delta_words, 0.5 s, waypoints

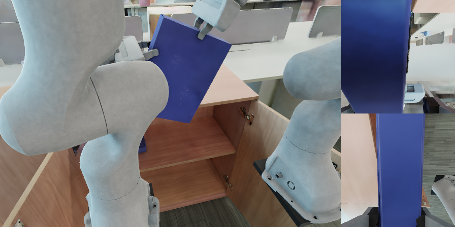R 82 175 642, -50 86 -11, 23 1 -97, 34. L -56 214 618, 96 -13 26, -27 -1 96, 57. Camera 941, 0 59 80, 100 0 0

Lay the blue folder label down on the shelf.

R right 4 down 45 near 1 tipnear 2 ccw 12 tipright 8 close 34 L left 79 down 21 near 28 tipnear 1 cw 1 open 21
